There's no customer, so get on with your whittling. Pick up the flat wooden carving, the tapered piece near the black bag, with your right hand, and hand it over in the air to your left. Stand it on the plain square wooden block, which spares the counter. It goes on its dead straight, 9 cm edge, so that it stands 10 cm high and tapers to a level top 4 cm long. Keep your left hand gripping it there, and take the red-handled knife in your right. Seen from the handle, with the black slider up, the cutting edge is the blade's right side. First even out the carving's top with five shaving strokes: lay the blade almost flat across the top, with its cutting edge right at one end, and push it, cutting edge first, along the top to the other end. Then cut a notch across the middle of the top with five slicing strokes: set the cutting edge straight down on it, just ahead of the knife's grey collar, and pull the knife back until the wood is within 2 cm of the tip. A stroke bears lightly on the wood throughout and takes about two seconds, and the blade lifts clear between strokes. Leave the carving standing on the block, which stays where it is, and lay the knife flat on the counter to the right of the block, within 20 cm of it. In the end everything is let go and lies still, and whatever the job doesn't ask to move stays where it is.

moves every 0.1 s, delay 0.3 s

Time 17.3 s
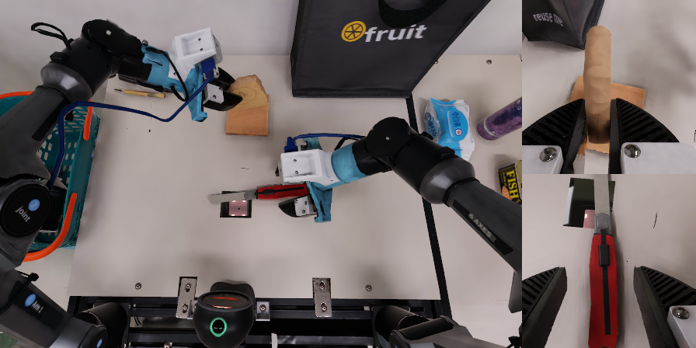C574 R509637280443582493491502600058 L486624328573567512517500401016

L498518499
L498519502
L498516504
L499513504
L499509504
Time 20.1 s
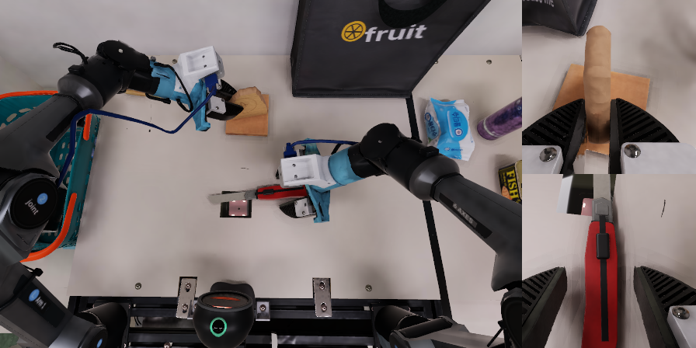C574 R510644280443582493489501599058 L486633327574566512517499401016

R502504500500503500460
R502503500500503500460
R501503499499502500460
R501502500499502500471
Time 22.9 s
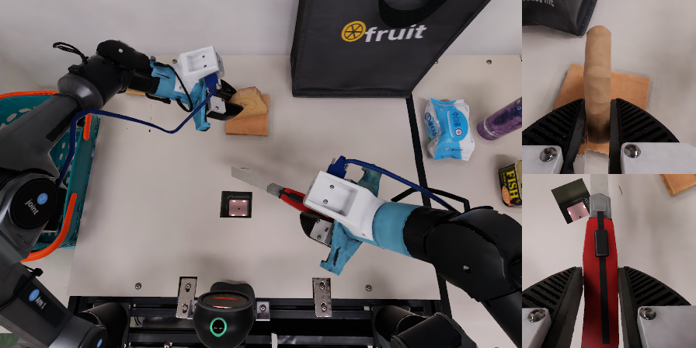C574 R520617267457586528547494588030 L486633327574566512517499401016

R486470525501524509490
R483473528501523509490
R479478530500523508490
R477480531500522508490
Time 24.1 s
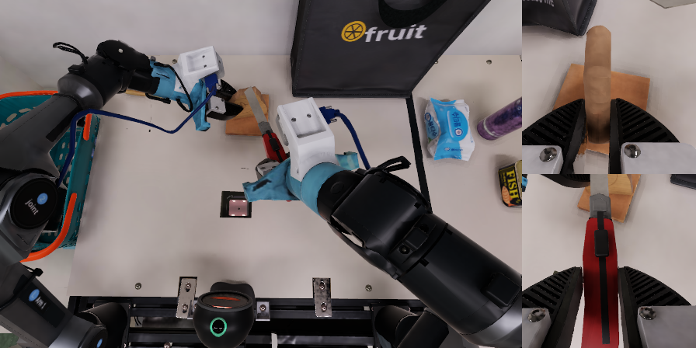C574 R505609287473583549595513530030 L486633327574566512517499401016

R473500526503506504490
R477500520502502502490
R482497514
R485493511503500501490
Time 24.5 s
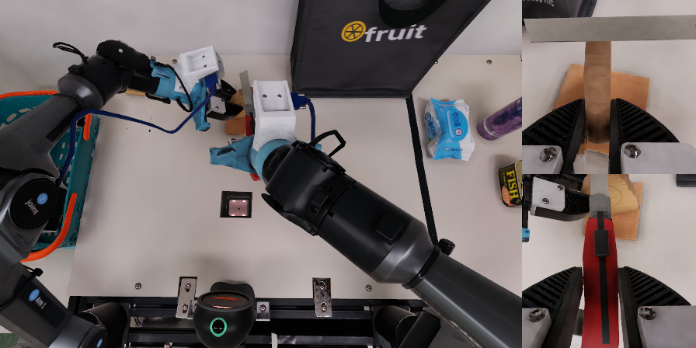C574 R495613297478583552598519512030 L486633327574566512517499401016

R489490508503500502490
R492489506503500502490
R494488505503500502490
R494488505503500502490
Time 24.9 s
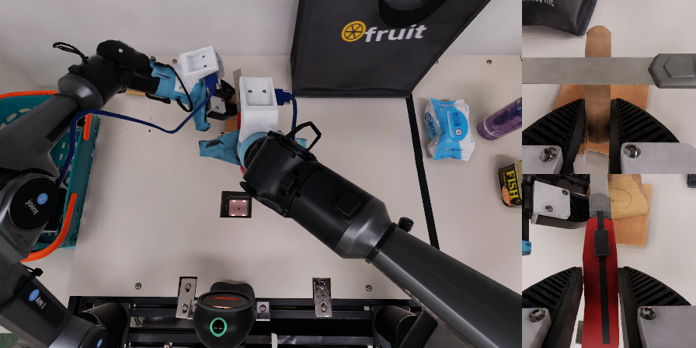C574 R491616301479583552598518511030 L486633327574566512517499401016

R494488505503500502490
R495488505503500502490
R496490504
R497493503
R499495501
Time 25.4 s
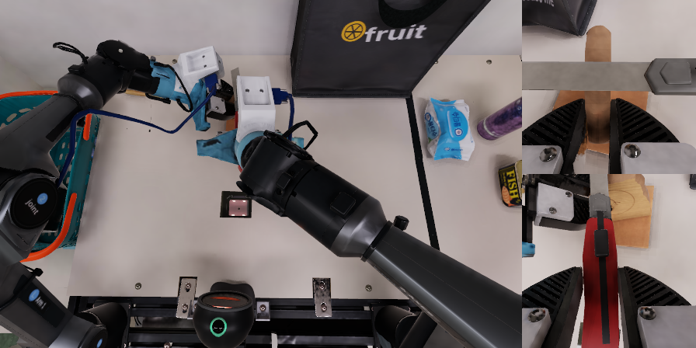C574 R490616301479583552598518511030 L486633327574566512517499401016

R499497500
hold
hold
hold
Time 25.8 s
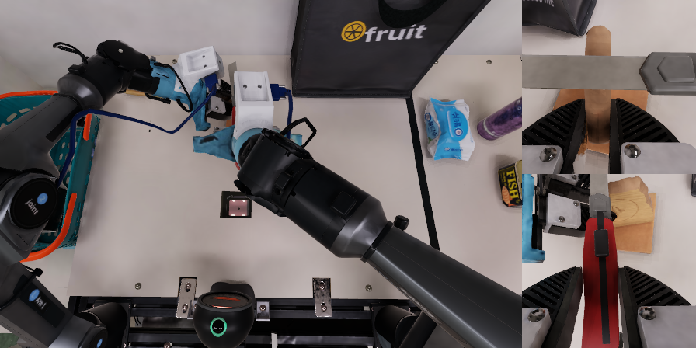C574 R489614302478581554598519511030 L486633327574566512517499401016

hold
R501505501501499501490
R502510503502498502490
R502510502502499502490
R502509501
R503508501
R503509501
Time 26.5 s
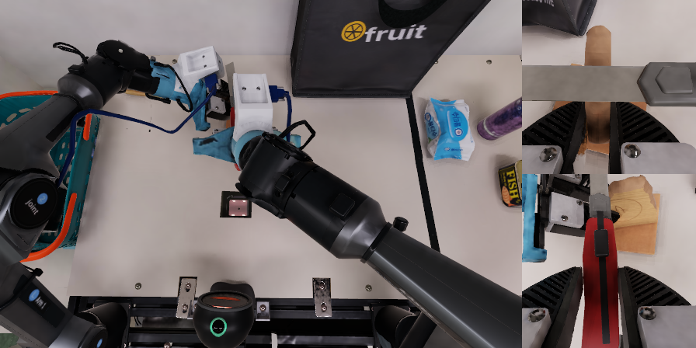C574 R488615302476580554597520513030 L486633327574566512517499401016

R505508501
R507506501
R509505502
R509504502
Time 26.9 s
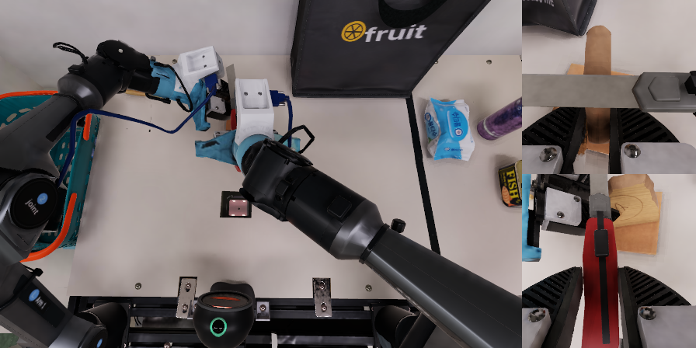C574 R488617302475580555597521513030 L486633327574566512517499401016

R511504502
R511503501
R510503500
R510503499
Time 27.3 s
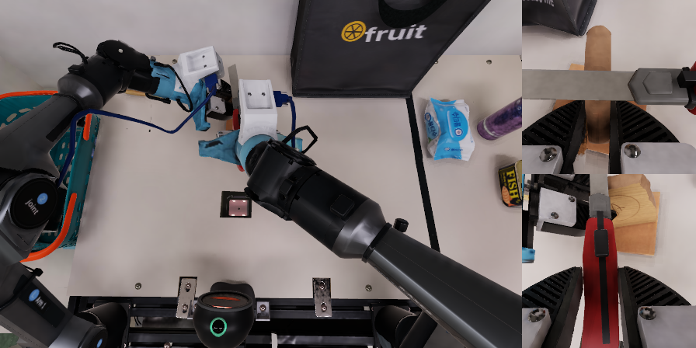C574 R489618303475579556597521513030 L486633327574566512517499401016

R509503499
R508503499
R508503499
R508502499
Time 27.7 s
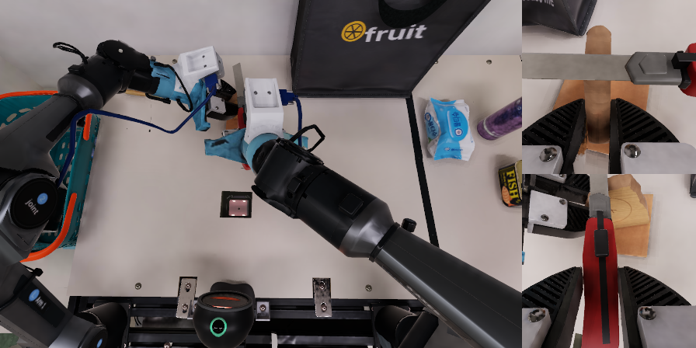C574 R492618303476579556597520513030 L486633327574566512517499401016

R509503499
R509503499
R508503499
R508504499
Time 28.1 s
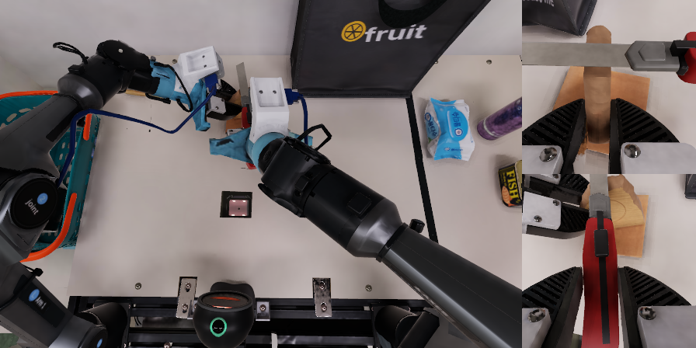C574 R494618304476579556597520513030 L486633327574566512517499401016

R508504499
R508504499
R508504499
R509504499
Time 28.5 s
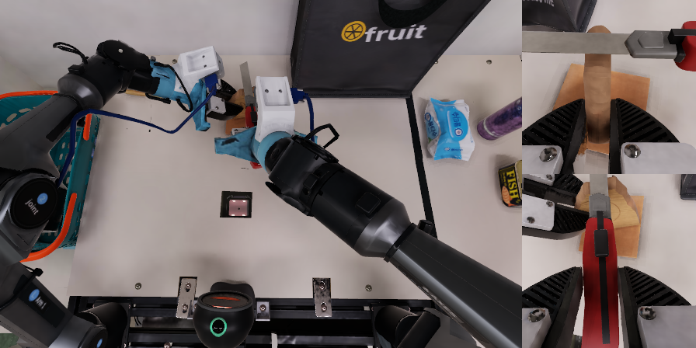C574 R495618304476579556597520513030 L486633327574566512517499401016

R507498499
R506493498
R497490496
R489489496
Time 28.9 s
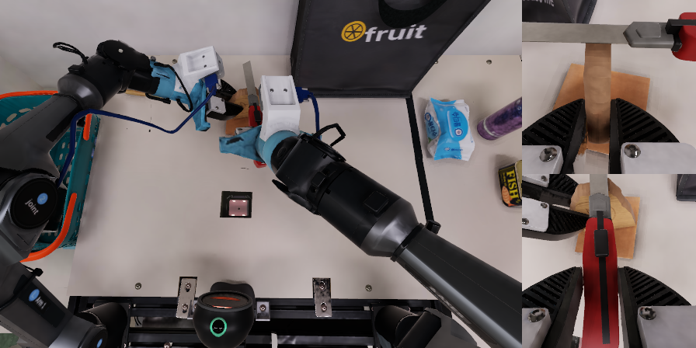C574 R497618304475579556597521514030 L486633327574566512517499401016

R480492495
R473498493
R480507495
R489511497
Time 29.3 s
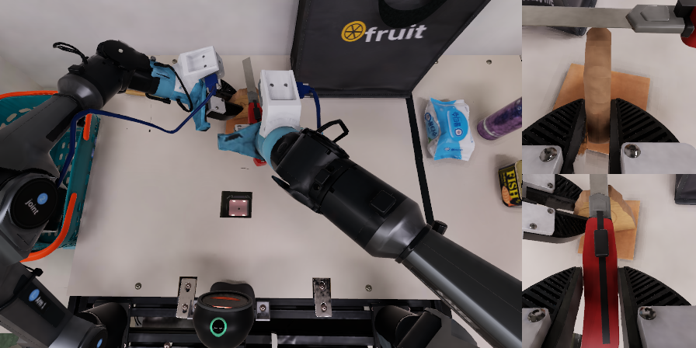C574 R496614304475579556597521513030 L486633327574566512517499401016

R497510499
R500507500
R501505500
R501504500
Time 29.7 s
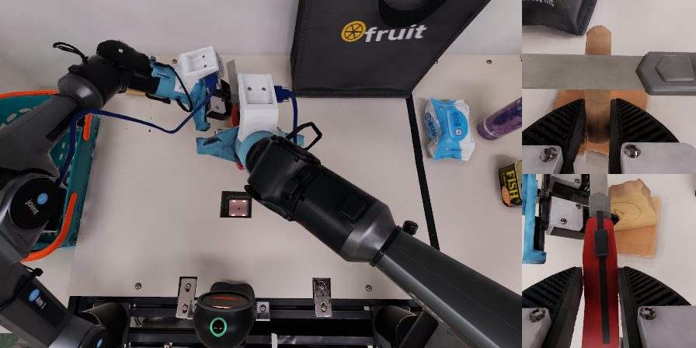C574 R489615303474579556597522513030 L486633327574566512517499401016

R501503500
R501503500
R501502500
hold
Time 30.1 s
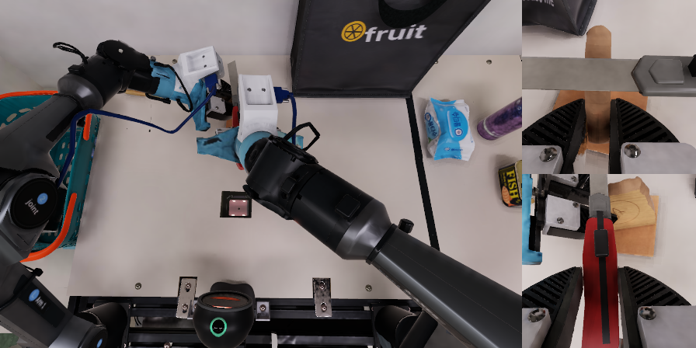C574 R489616303475579555597522513030 L486633327574566512517499401016

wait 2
R501503500
R500505499
R500508499
R501511500
R501509500
R503505501
R504503501
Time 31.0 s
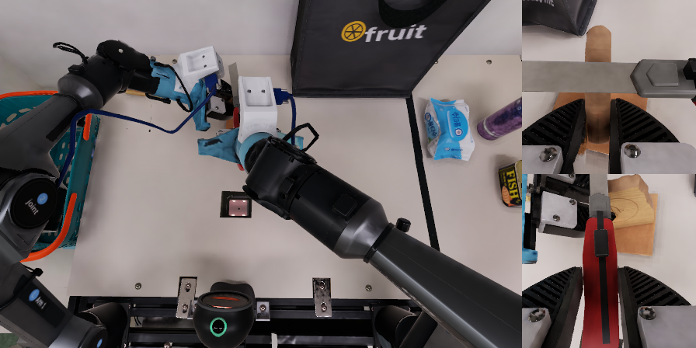C574 R489617303476580555597520513030 L486633327574566512517499401016

R506503500
R508503500
R509503500
R510502500
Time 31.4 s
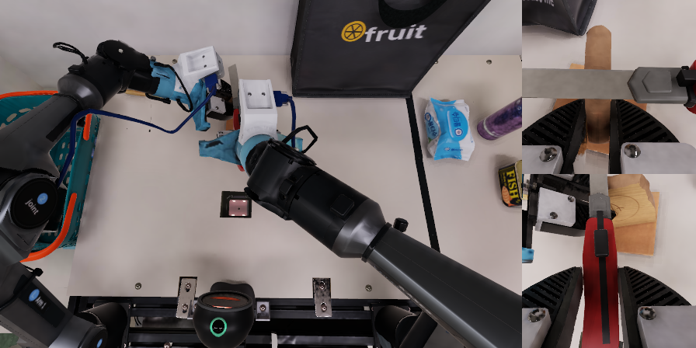C574 R489618303475579556597521513030 L486633327574566512517499401016

R511502499
R510502499
R509502499
R509502499
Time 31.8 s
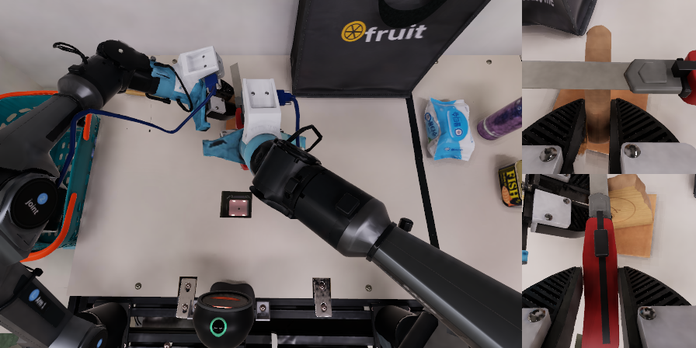C574 R491618304475579556597520514030 L486633327574566512517499401016

R509502498
R509502498
R509502498
R509502499
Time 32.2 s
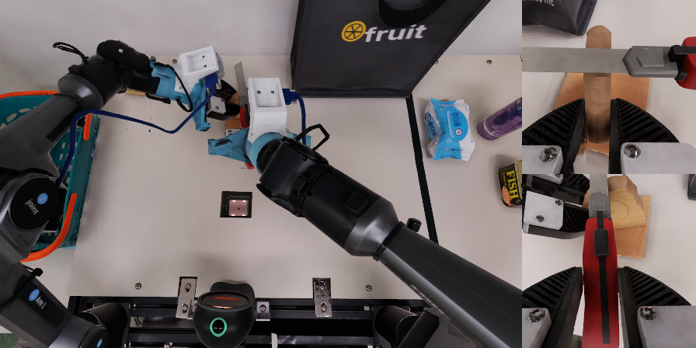C574 R493618304475579556597520514030 L486633327574566512517499401016

R509502499
R509502498
R509503498
R509503498
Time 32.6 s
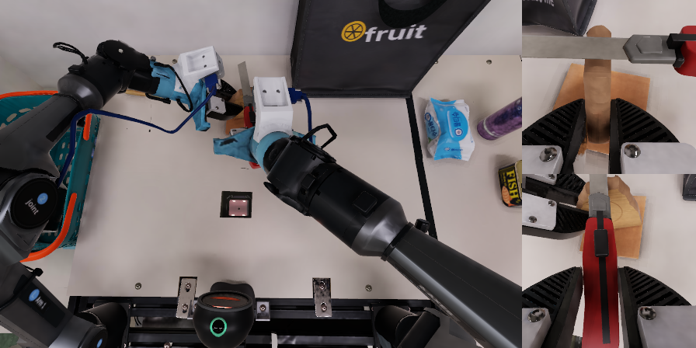C574 R495618304475579556597520514030 L486633327574566512517499401016

R509503499
R507497498
R506492497
R497489496
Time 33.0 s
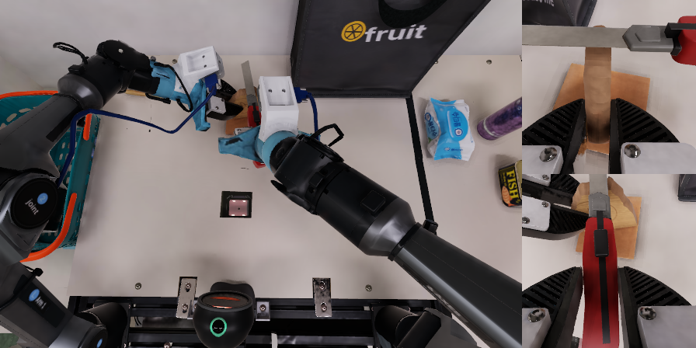C574 R497618305475579556597520514030 L486633327574566512517499401016

R488487495
R478489495
R470494494
R478501496
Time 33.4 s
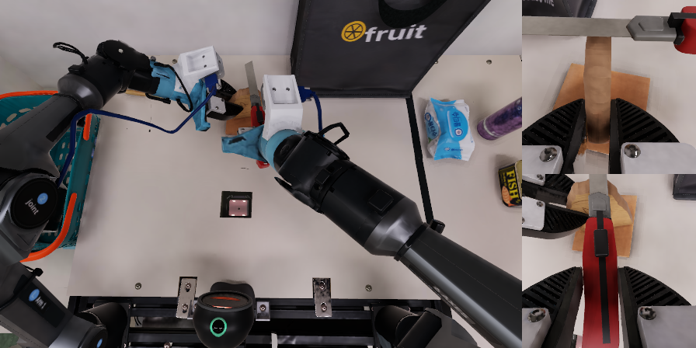C574 R498617304476580555597520513030 L486633327574566512517499401016

R487505498
R495503499
R497500500
R498498501
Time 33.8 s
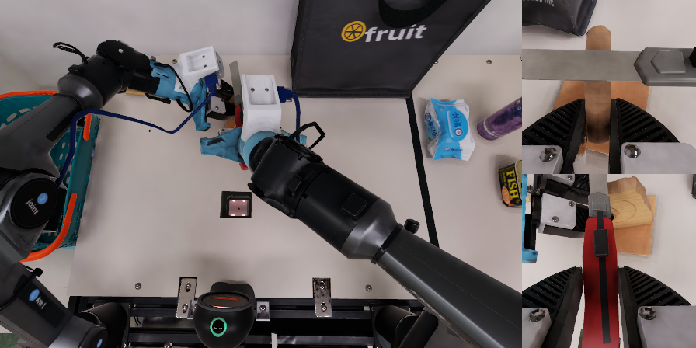C574 R490616302475580555597521513030 L486633327574566512517499401016

R498498500
R498498500
R498498500
R498498500
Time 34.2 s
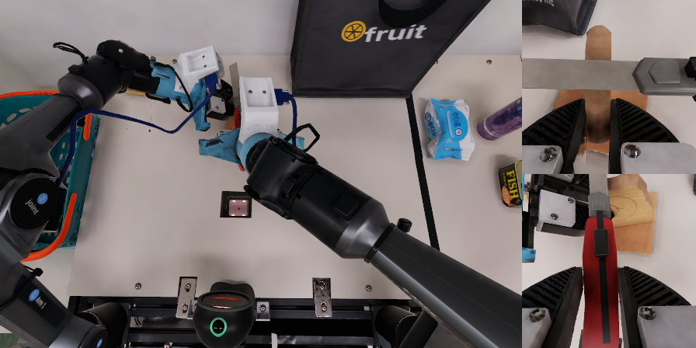C574 R490617302476580555597521513030 L486633327574566512517499401016

R499498501
R499499501
hold
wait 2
R500502500499500500490
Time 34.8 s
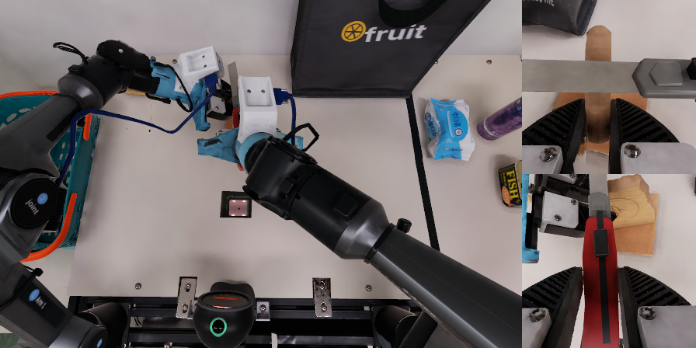C574 R489616303476580555597521513030 L486633327574566512517499401016

R500503500
R500506500
R500508500
R502507500
R504506500
R506506500
R508505500
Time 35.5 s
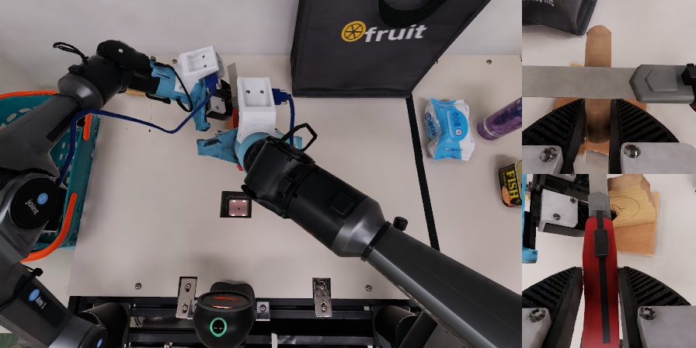C574 R489617303476580555597521513030 L486633327574566512517499401016

R509503501
R510503500
R511502500
R511502500
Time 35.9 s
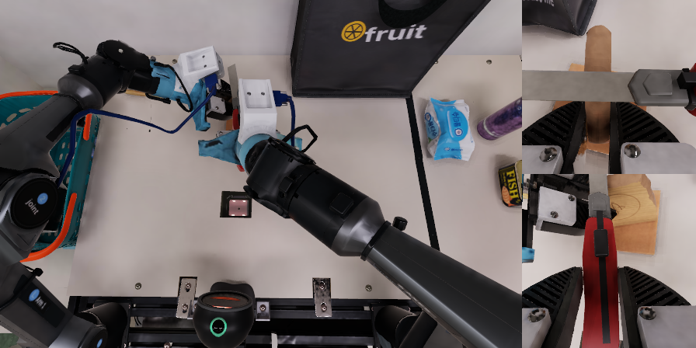C574 R489618303475580555597521513030 L486633327574566512517499401016

R511502499
R510502499
R509502498
R509501498
